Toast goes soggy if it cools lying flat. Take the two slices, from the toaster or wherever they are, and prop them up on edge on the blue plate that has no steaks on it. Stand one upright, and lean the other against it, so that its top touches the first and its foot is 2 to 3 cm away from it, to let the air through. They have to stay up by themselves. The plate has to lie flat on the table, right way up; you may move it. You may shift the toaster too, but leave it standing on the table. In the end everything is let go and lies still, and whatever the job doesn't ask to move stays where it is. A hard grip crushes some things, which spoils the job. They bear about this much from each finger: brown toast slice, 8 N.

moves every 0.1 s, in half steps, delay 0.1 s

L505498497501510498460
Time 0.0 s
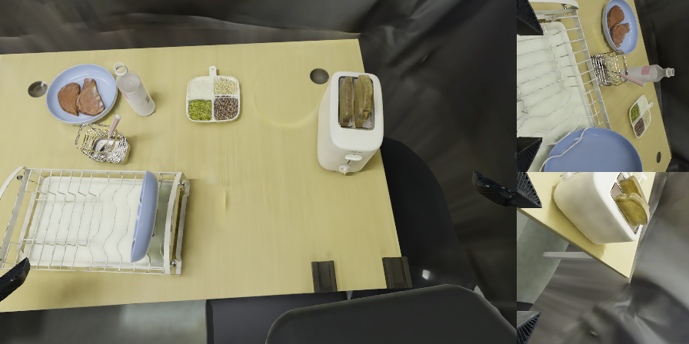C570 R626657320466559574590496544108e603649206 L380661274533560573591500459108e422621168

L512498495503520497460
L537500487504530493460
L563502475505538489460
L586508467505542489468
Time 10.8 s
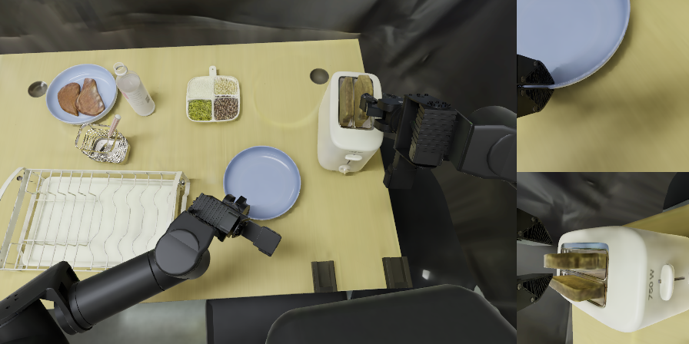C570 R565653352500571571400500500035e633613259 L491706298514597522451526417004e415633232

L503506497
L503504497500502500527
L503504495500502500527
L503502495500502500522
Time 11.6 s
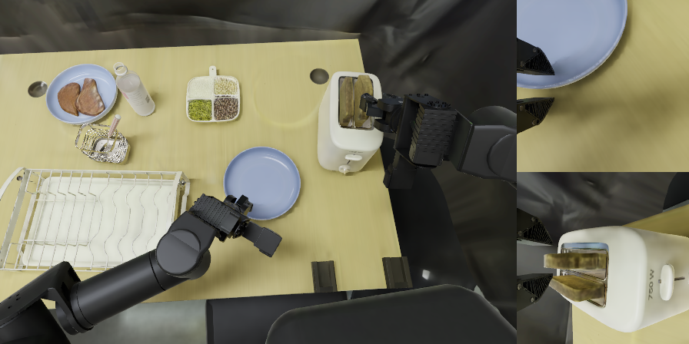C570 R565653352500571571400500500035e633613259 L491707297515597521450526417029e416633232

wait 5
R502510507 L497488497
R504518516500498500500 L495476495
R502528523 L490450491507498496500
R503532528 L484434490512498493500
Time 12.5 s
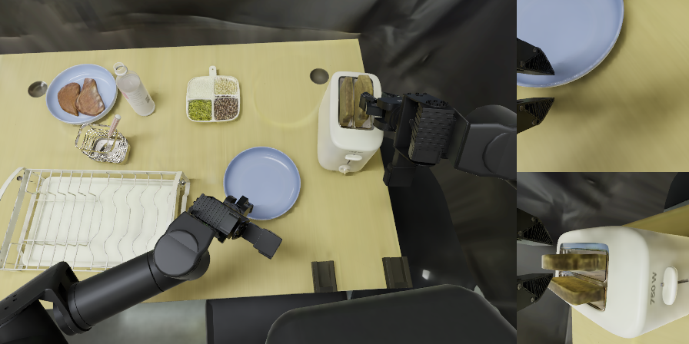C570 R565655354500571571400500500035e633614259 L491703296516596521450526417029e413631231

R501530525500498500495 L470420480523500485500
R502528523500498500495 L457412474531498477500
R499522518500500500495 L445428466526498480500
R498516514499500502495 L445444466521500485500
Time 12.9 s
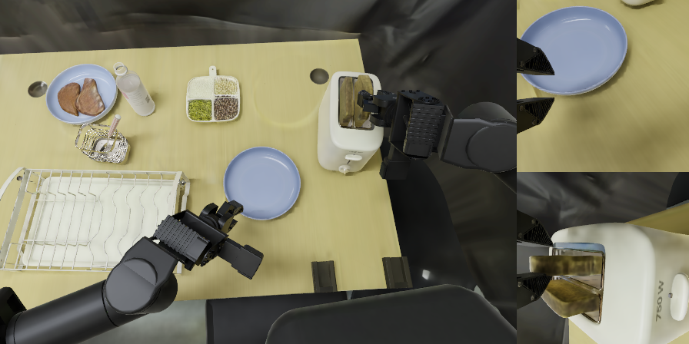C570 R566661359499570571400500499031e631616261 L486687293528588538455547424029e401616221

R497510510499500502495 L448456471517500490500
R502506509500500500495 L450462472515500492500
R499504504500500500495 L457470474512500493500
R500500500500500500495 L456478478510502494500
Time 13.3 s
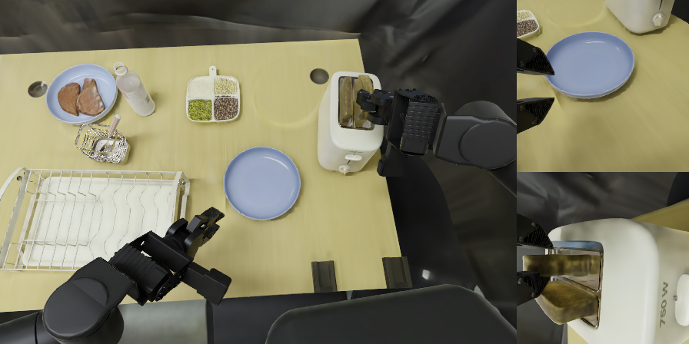C570 R566663361499570571400500499026e629616261 L476678288535579550461561431029e391590214

R498500499500500500495 L468484479507502496500
R500500500500500500495 L467488483507500498500
R498500499500500500495 L481492487e505450505
R498500499500500500495 L484496491e504466507
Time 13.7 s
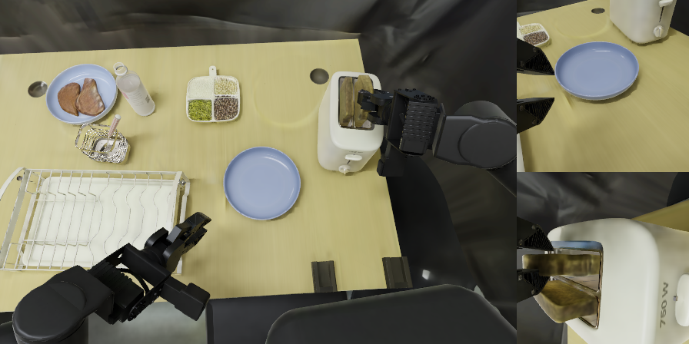C570 R566663361499571571400500499020e629616262 L470674285539575554463566435029e391573213

R500500500500500500495 L495498497
R500500500500500500495
R500500500500500500495
hold
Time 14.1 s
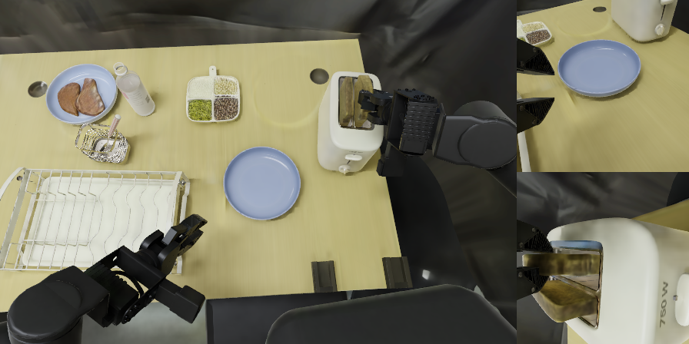C570 R566663361499571571400500499016e629617262 L469674285538575554463566435029e391570214

hold
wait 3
R500484500500500500495
R500468500500500500508
R499440502
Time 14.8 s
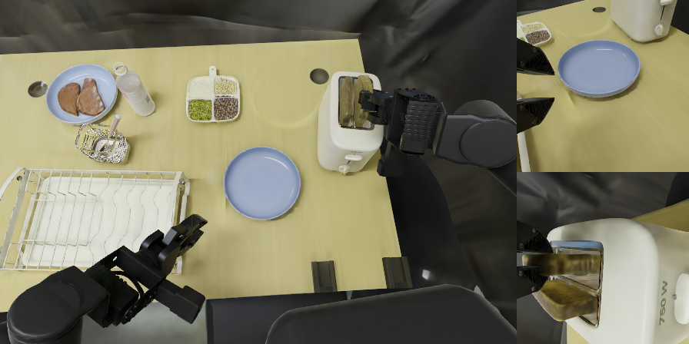C570 R565662361499571570400500499015e629616262 L469674285539575554463566435029e391570214

R503420505
R502390507502498501500
R503372505502496501500
R479374492506488502500
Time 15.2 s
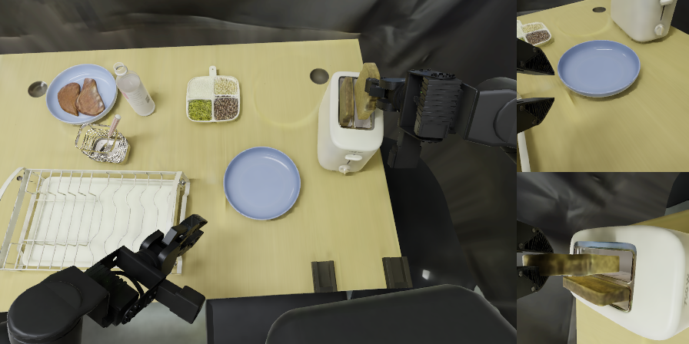C570 R565646360498572569400500497015e629611266 L469674285539575554463566435029e391570214

R454388477506478502500
R423434454502474499500
R405464445504478499500
R390506431500478500500
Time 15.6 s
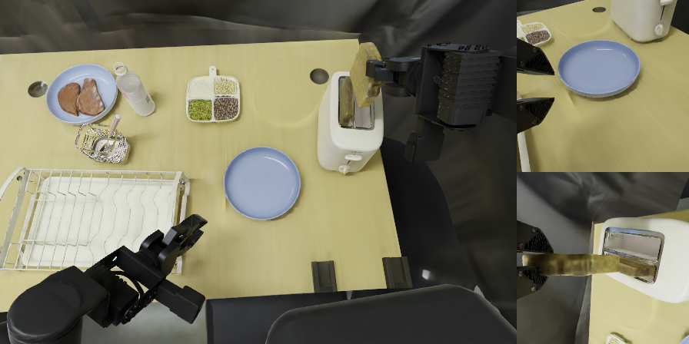C570 R554629354489571570401500484015e627606271 L469674285539575554463566435029e391570214

R393526430499480502500
R397546431499480502500
R398556431498482499500
R402566432498484499500e462538504
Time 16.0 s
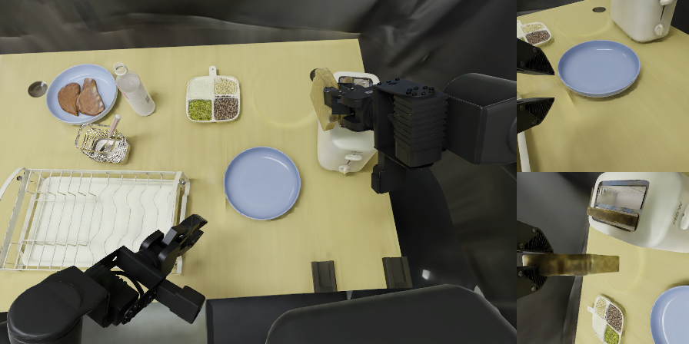C570 R534633341479570569404500471015e620613273 L469674285539575554463566435029e391570214

R404570435498482501500e463538500
R414580435498482499500
R415586438498482499500
R421596439496482501500
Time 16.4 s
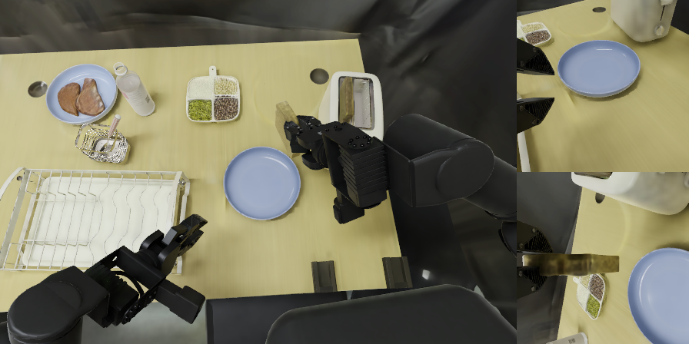C570 R516647329472569566408501460015e612621273 L469674285539575554463566435029e391570214

R428602445496482501500
R447602457496484499500
R460596462496486499500
R478580475496488499500
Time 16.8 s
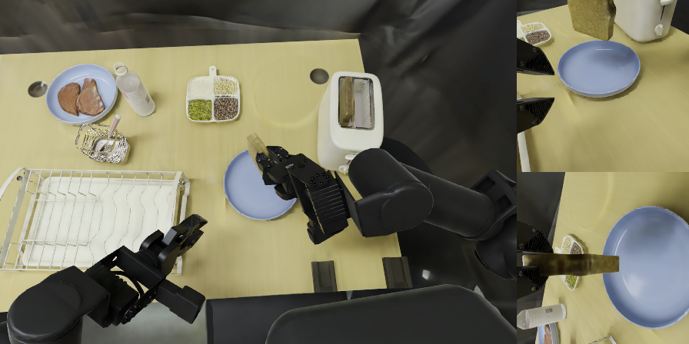C570 R502665321463569562414500449015e607630269 L469674285539575554463566435029e391570214

R486568482496490499500
R498546493
R502532494498498499500
R502516499
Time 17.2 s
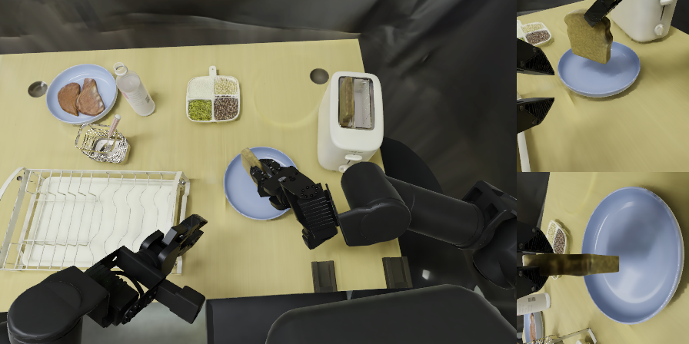C570 R499676318460570559417500444015e606632266 L469674285539575554463566435029e391570214

R504508499
R504504499
R502504499
R502504501
R502504501
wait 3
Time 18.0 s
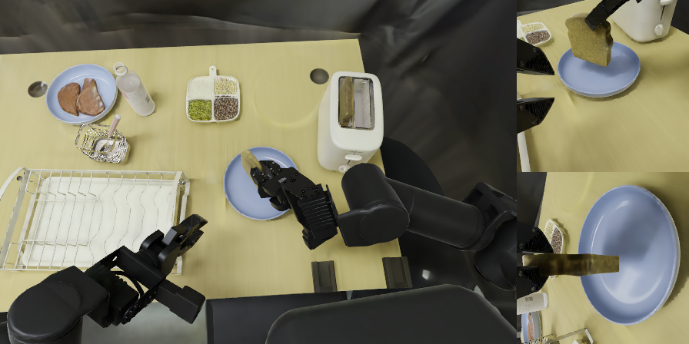C570 R500678318460570559417499444015e607633265 L469674285539575554463566435029e391570214

hold
R500510500
R498520499
R499532496
R499536496
R499534496
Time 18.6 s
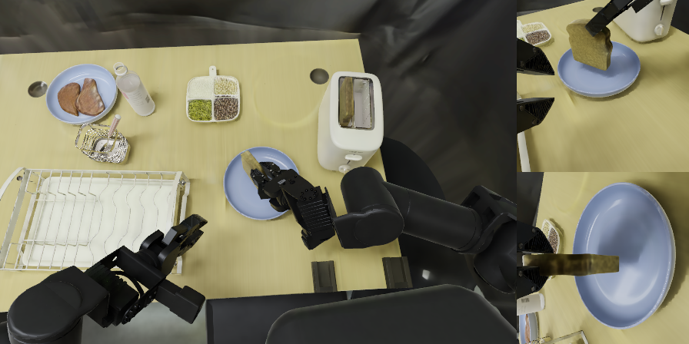C570 R500682318460570559417499444015e607634264 L469674285539575554463566435029e391570214

R499530498
R499524498
R499520498
R497512497
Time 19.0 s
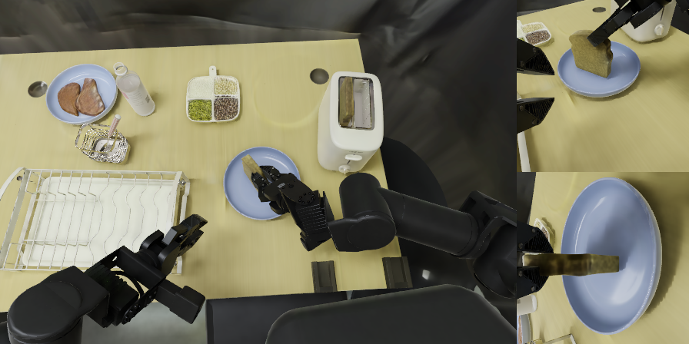C570 R500687318460570559417500444015e607635263 L469674285539575554463566435029e391570214

R497508497
R497506497501498498521
R499504498501498498521
R499500498500500500516
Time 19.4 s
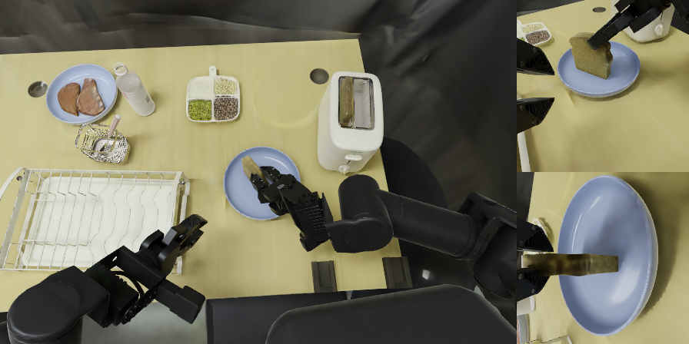C570 R500689318460570559417500444024e607635263 L469674285539575554463566435029e391570214

R498498499500500500506
hold
hold
R498498499
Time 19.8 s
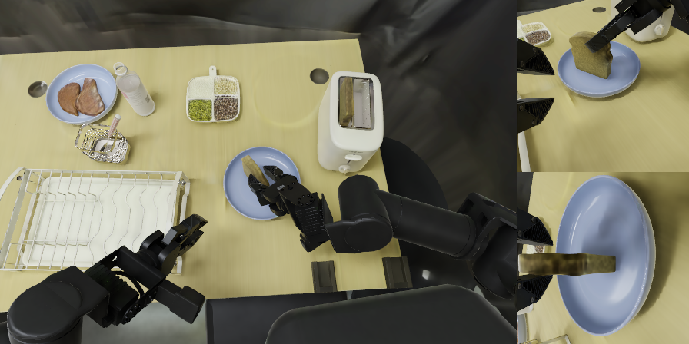C570 R500689318460571559417500444035e607635262 L469674285539575554463566435029e391570214

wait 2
R508482488
R517466474
R530442465500504500500
R539430457500510500500
R554414477501520502500
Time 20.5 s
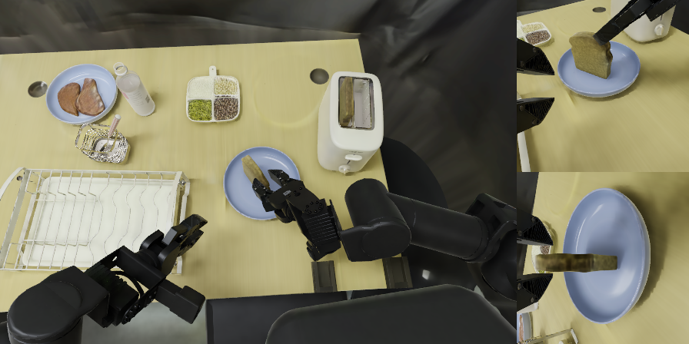C570 R504681312462571559416500446035e610634261 L469674285539575554463566435029e391570214

R571410498499530502500
R588416526499532502500
R594424536501528502500
R605436549502528501500
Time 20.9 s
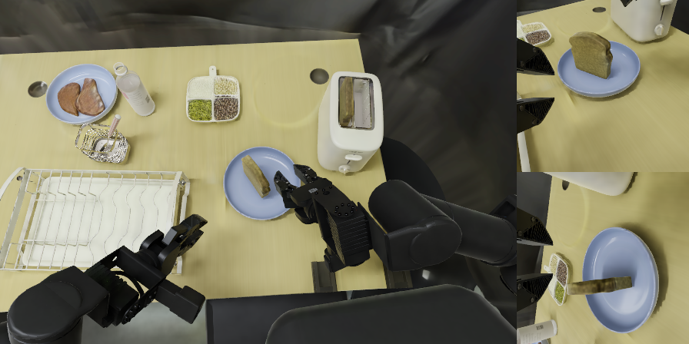C570 R518664312473571565407499463035e617630260 L469674285539575554463566435029e391570214

R604444553502528501500
R606454566502530499500
R607462570502530501500
R594478573502530501500
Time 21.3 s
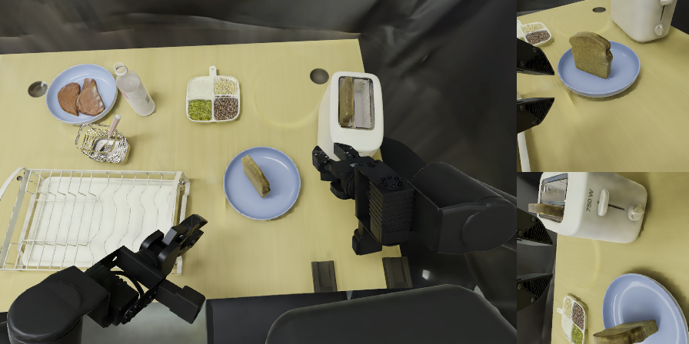C570 R538654323486571569402499481035e627622258 L469674285539575554463566435029e391570214

R582494572502530499500
R555512558500524500500
R538518550500522500500
R518516534500514500500
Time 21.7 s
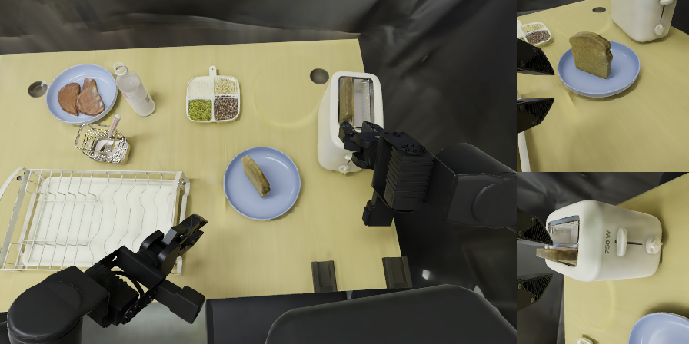C570 R553654336499571571400499500035e631619257 L469674285539575554463566435029e391570214

R505514520500508500500
R502508509
R499504502
hold
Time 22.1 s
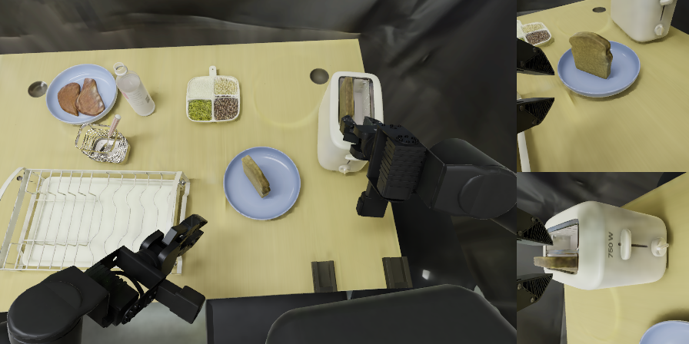C570 R554656339503571571400499505035e629621258 L469674285539575554463566435029e391570214

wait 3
R503510511
R504518522
R504526530
R503530536500502500500
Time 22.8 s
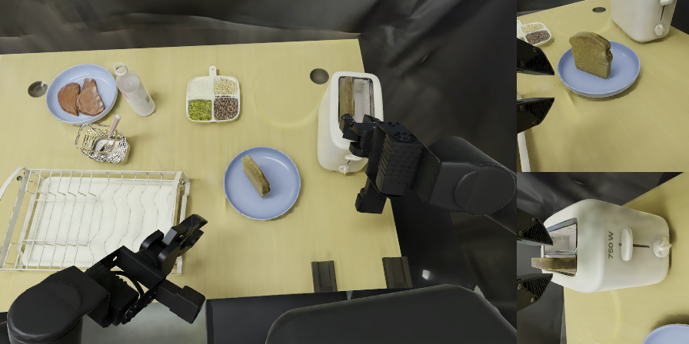C570 R555659342503571571400499506035e628621258 L469674285539575554463566435029e391570214

R501530534500502500495
R501528527498500499495
R501522521498500499495
R501516519500500500495
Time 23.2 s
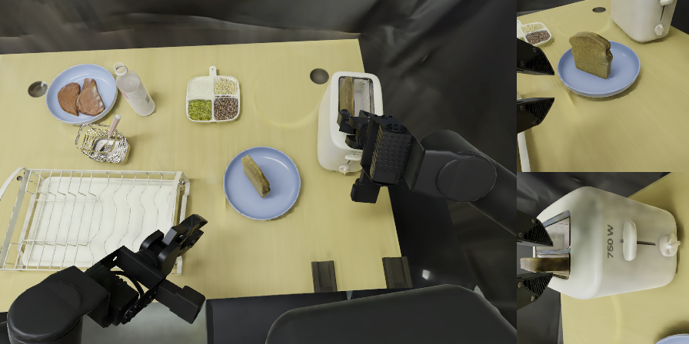C570 R555664348504571570400499507032e626623260 L469674285539575554463566435029e391570214

R499512512500500500495
R500508508500500500495
R499504504500500500495
R500500500500500500495
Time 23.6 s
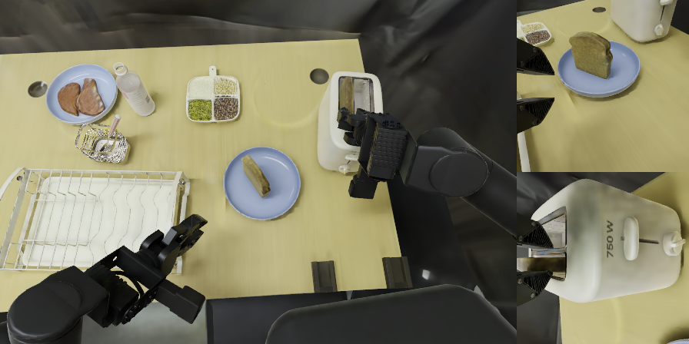C570 R555667351504571570400499507026e625623260 L469674285539575554463566435029e391570214

R500500500500498500495
R500500500500498500495
R502498501500500500495
R502498501500500500495
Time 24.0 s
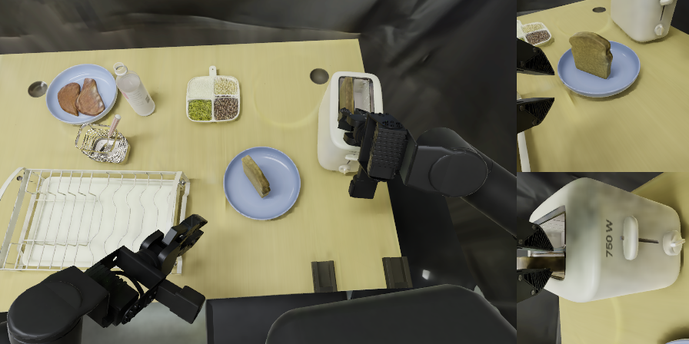C570 R555667351504571570400499507021e625623260 L469674285539575554463566435029e391570214

R500498500500500500495
R500500500500500500495
R500500500500500500495
R500500500500500500495
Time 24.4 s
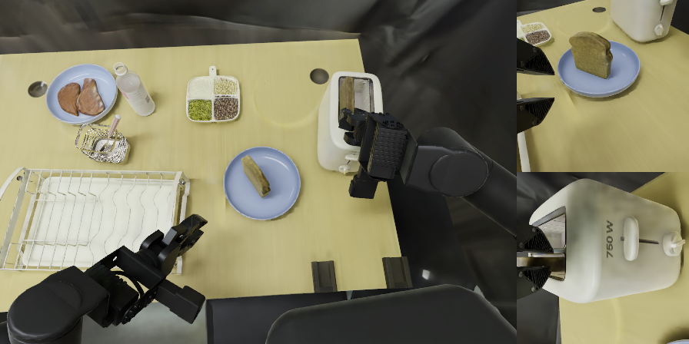C570 R555667351504571570400499507015e625623260 L469674285539575554463566435029e391570214

R500500500500500500495
hold
hold
hold
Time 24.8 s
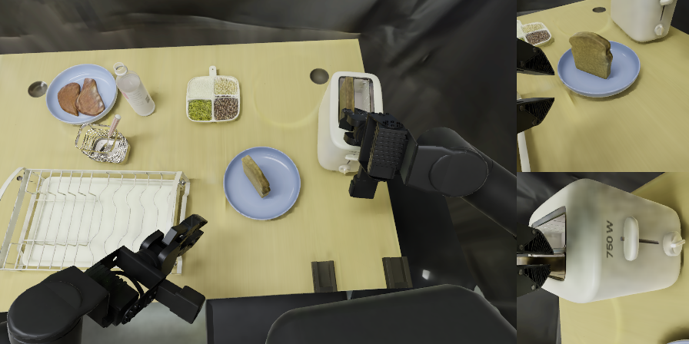C570 R555667351504571570400499507012e625623261 L469674285539575554463566435029e391570214

hold
R500484500500500500495
R500470500500500500508
R501442504
R501424504502500501508
R498396506504496499500
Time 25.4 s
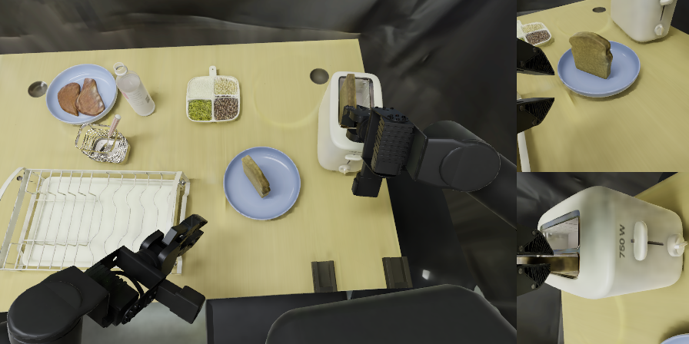C570 R555660350504572569400499507011e625621263 L469674285539575554463566435029e391570214

R499380504505492497500
R474394481506478491500
R450418453508464486500
R431478432506462485500
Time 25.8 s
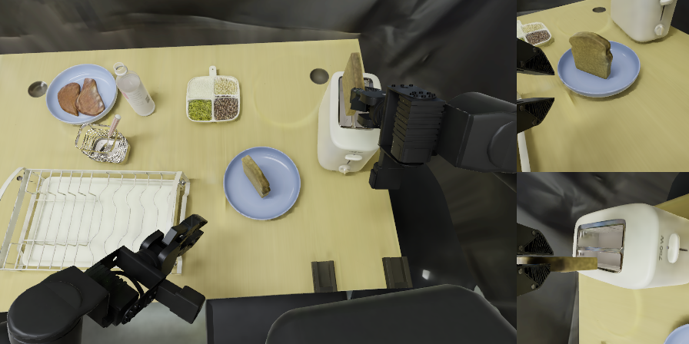C570 R551640346499571571400503495011e625614268 L469674285539575554463566435029e391570214

R427520424506468487500
R423560417503472488500e486522498
R424574419501474490500e483528495
R432586424499474489500
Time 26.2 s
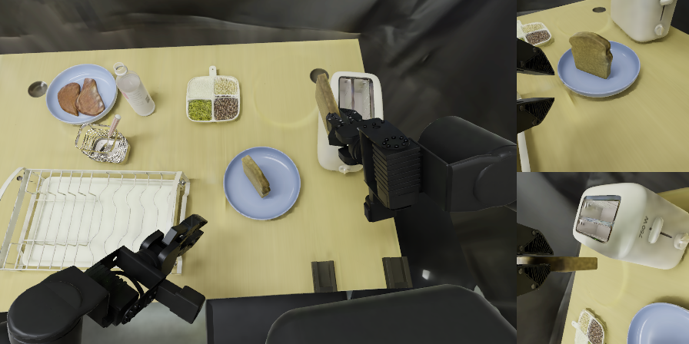C570 R538644332490568573404513474011e623616269 L469674285539575554463566435029e391570214

R432590428500476492500
R436598429498476491500
R438602429498476491500
R451594445498480491500
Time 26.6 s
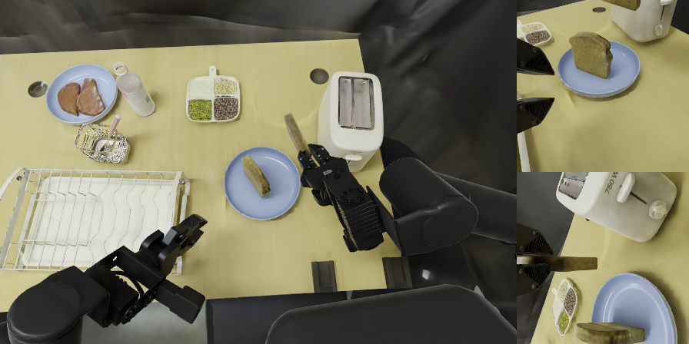C570 R525661320482567572411520459011e618624266 L469674285539575554463566435029e391570214

R459590452498482491500
R470574467500484494500
R477564471497486495500
R488542484497492495500
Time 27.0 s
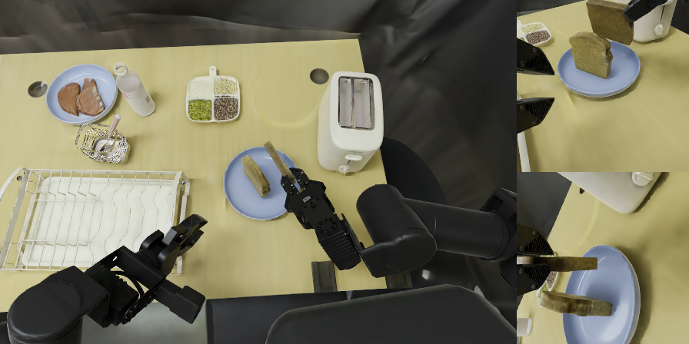C570 R518676313477567570418525449011e615630263 L469674285539575554463566435029e391570214

R491528487499496498500
R493514494
R496508493
R497502497
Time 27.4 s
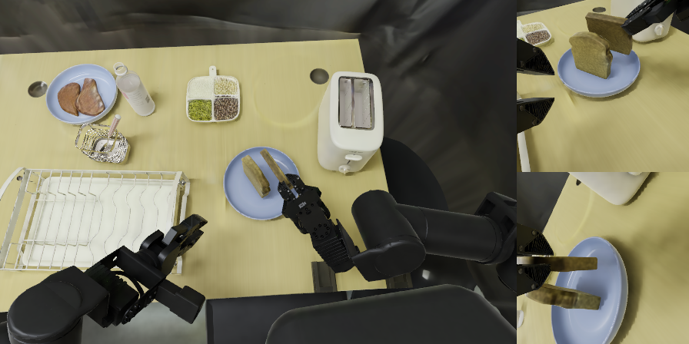C570 R517681311476568569420526447011e614631262 L469674285539575554463566435029e391570214

R497502497
hold
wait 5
R498510499
R496520499501498498500
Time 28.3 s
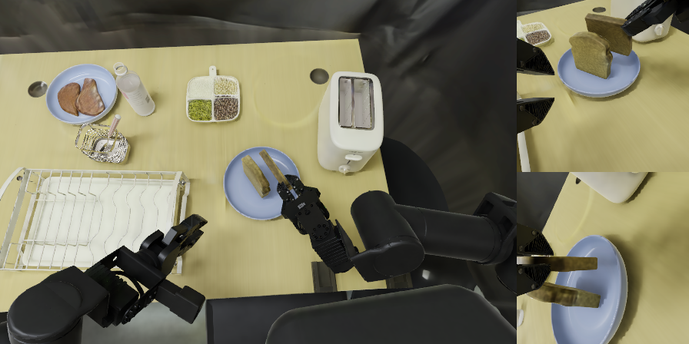C570 R516681311476568569420526447011e613631262 L469674285539575554463566435029e391570214

R493530494
R491534494
R492534492
R494532492
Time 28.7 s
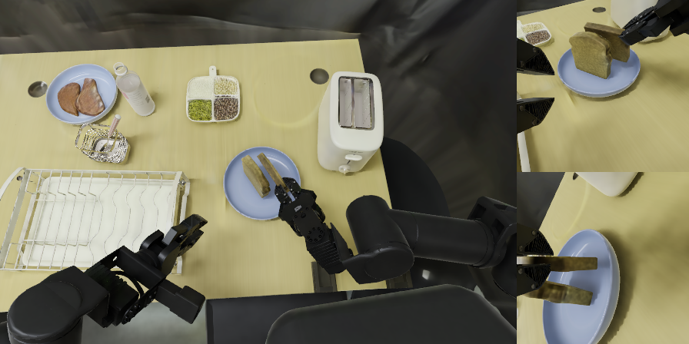C570 R515687310476568569420527446011e612633261 L469674285539575554463566435029e391570214

R495524495
R495520495
R497512497
R497508497
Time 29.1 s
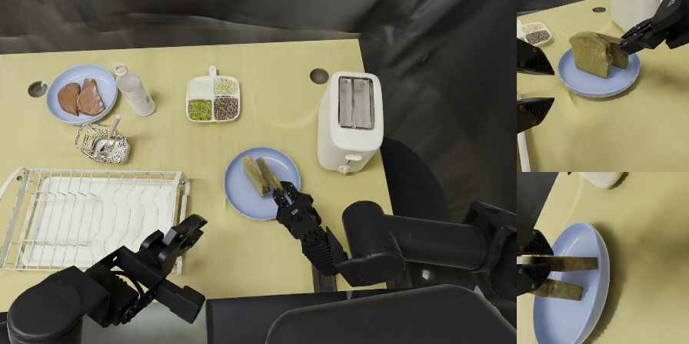C570 R514691310476568569420527446011e611634260 L469674285539575554463566435029e391570214

R498504499
hold
hold
hold
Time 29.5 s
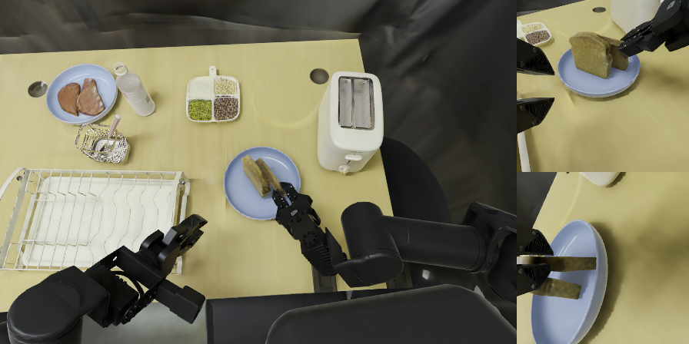C570 R514692309476568569420527446011e611635260 L469674285539575554463566435029e391570214

R501496498498498501500
R501494498
R501494502
R501494504499500502500
R499498504
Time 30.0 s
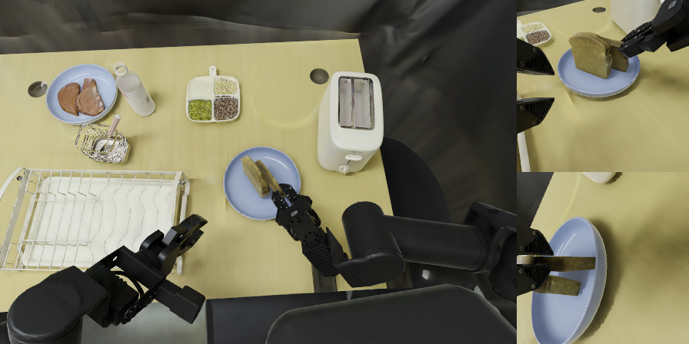C570 R513692308475569568421525445011e611634260 L469674285539575554463566435029e391570214

R501500504
R501502504
R503502503
hold
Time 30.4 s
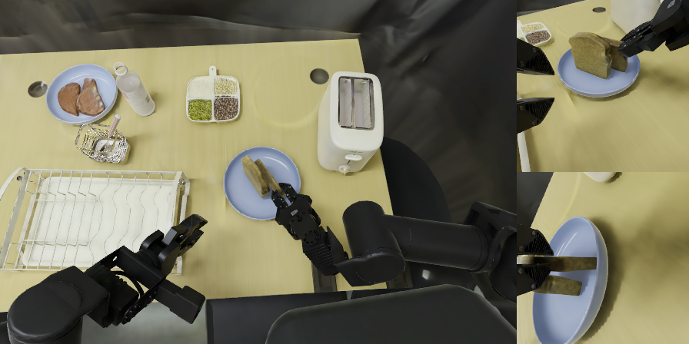C570 R513692309474569568420524445011e612634260 L469674285539575554463566435029e391570214

hold
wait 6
R500500500500500500521
R500500500500500500521
R498500499500500500516
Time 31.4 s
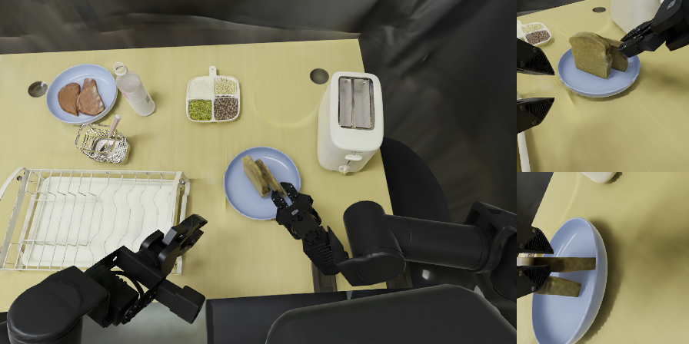C570 R514692309474569568420525445020e612634260 L469674285539575554463566435029e391570214

R498500499500500500506
hold
hold
hold
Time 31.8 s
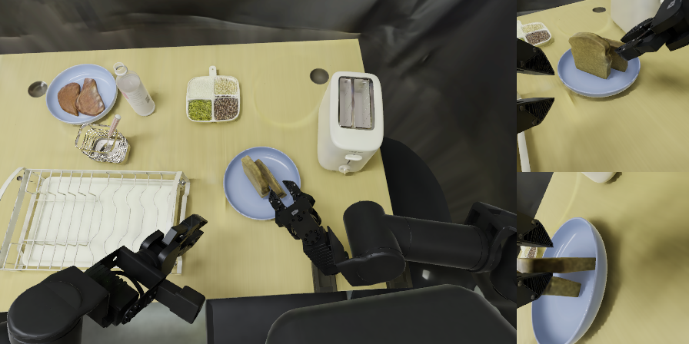C570 R514692309474569568420525445030e612634260 L469674285539575554463566435029e391570214

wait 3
R503494495
R506486487
R511474476
R515466469
R518448457
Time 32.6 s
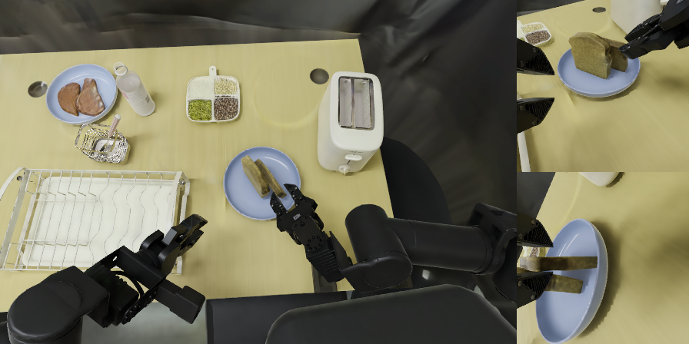C570 R515689305475569568420525445030e613634259 L469674285539575554463566435029e391570214

R521436446
R516432455
R513436466
R509444482
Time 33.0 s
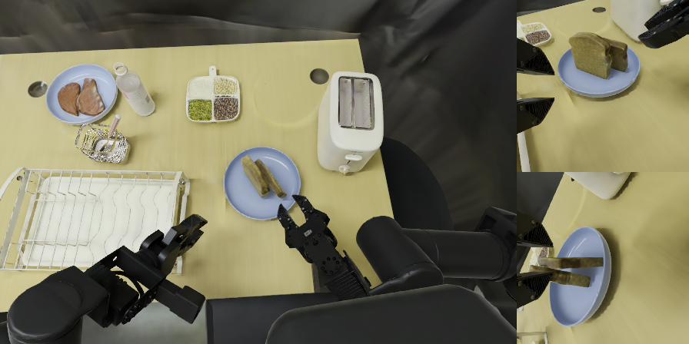C570 R518677295475570567420524445030e616632258 L469674285539575554463566435029e391570214

R505452489
R505466497
R502476499
R501486502
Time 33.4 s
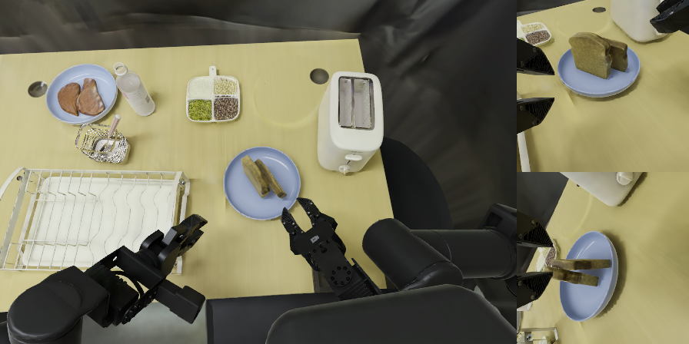C570 R519670292475570567420524445030e617631259 L469674285539575554463566435029e391570214

R499494504
R501496504
R501496504
R501496504
R501496504
hold
